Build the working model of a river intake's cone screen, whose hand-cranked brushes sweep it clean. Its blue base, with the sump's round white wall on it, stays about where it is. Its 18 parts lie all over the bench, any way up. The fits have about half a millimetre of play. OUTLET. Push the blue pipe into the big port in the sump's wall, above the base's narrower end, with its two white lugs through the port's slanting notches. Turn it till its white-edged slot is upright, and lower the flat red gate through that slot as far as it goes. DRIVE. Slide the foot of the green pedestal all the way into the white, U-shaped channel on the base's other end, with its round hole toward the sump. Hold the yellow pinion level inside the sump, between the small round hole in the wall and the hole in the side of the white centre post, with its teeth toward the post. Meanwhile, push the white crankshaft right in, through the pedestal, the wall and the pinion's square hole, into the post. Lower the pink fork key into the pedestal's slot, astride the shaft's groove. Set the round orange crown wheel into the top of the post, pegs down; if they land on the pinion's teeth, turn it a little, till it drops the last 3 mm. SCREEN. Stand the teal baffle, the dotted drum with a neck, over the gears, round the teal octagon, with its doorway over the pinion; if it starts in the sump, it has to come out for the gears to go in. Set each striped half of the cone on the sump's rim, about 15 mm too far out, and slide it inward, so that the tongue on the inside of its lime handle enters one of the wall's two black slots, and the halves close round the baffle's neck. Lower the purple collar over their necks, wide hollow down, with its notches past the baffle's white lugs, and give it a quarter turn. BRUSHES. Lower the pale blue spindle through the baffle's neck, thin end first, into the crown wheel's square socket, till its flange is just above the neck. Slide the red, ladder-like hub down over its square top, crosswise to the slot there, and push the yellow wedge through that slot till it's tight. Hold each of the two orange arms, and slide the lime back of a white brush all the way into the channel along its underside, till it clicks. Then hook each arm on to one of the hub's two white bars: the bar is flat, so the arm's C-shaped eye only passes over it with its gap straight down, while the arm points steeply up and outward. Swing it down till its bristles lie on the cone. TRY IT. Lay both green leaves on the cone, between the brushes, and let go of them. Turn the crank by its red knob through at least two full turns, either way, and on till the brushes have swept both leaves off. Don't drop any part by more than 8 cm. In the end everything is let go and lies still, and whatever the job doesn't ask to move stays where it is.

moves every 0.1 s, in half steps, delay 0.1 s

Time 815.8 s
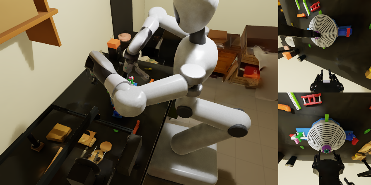C544 R473706484474596507474500403053e530615543 L433689472484585550472544415024e489627376

R512440511493504504500e529444521 L596548492499478463500
R509454524490506507500e536448531 L607550495501476460500e514538471
R499476552487510512500 L613554496502476458500e518548468
R496496564481514514500 L613554496504474457500
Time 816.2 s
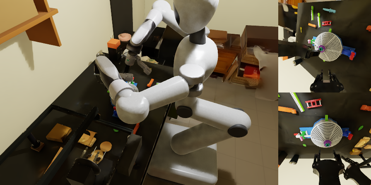C544 R475696487470596502472493404053e537607549 L453698472499587549500549413024e492632371

R498506586474520518500 L613552494502474458500
R500508598468522520500 L615552493500474456500
R502512598470522517500 L615554493500474456500
R501510587474522516500e596554572 L613552494502476458500e529552471
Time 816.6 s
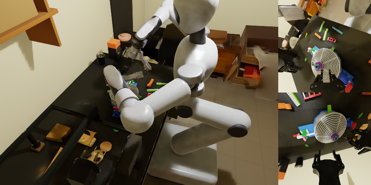C544 R473696504456589488463470412053e552612566 L476708471516584552532545417024e496639365

R502508564480516510500e572546547 L613552494502476458500e535556471
R502508543485510506500 L615552495501474456500
R501502518493504504500 L615552495501474456500
R504502505 L613552494501474456500
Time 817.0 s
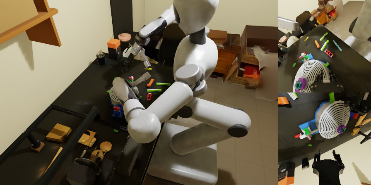C544 R473697515448584482458457420053e565619576 L499718470530576558560532427024e502648359

L614552491500474456500
L614552491500474456500e547548476
L600546493501478462500e546546480
L588538495500480466500
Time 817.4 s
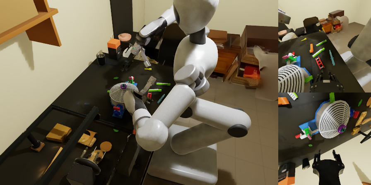C544 R473697516448584482457456421053e566619576 L521728470540564565579512440024e509656355

L562526498499486477500
L545520497499492484500
L523508499502496491500
L508502500
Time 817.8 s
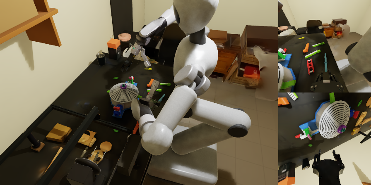C544 R473697516448584482457456421053e566619576 L532733469543558569585500447024e514660353

hold
hold
hold
L504504505
L505510511
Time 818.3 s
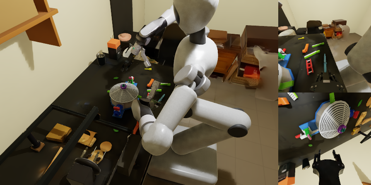C544 R473697516448584482457456421053e566619576 L533733469543557570585500448024e514661353

L511512516
L511512516
L510512514
L508512514498500501500
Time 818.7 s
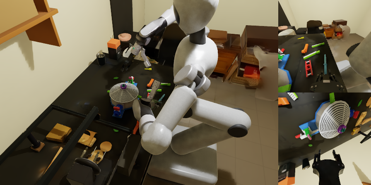C544 R473697516448584482457456421053e566619576 L534735472543557570586499448024e514662355

L508512514
L508510514
L510512514
L510512514
